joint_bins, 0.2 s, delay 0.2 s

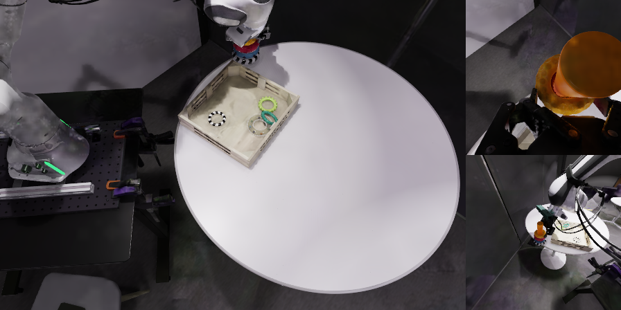R joints 20 39 10 -103 41 148 83, 581 387 89, -2 49 -87, 100 0 -2, 86. Camera 469 -437 826, 4 45 -89, 100 -8 0

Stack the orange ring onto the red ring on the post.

128 128 128 128 128 127 128 192
